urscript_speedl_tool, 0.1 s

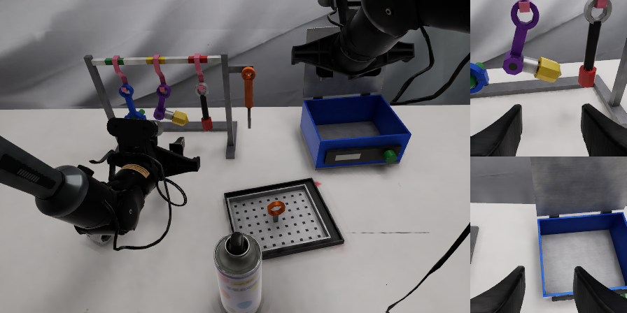R 155 251 468, 2 74 67, 100 1 -4, 38. L -152 385 463, 14 26 96, 99 2 -15, 48. Camera 480, -3 68 73, 100 5 0

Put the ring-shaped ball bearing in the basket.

speedl(in_tool([0.000, 0.000, 0.000, 0.00, 0.00, 0.00]), a=5) # right
rq_move(158) # right
speedl(in_tool([-0.083, -0.091, -0.063, -0.10, -0.51, 0.04]), a=5) # left
rq_move(112) # left
